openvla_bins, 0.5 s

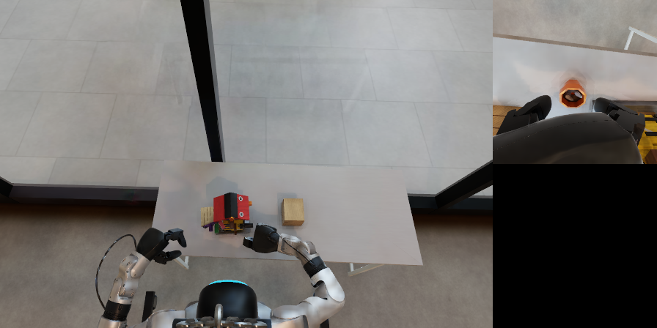R 50 270 1047, -4 22 97, -100 7 -6, 54, tips -22 54 131, -25 115 125, -51 43 53. L -195 252 881, 70 39 60, 47 -88 1, 17, tips 19 69 125, 14 87 123, 47 33 51. Camera 1110, 2 -45 -89

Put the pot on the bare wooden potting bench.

128 128 129 128 128 128 153 128 128 128 128 128 128 128 128 128 128 128 128 128 128 128 58 128 128 128 128 128 128 128 128 128
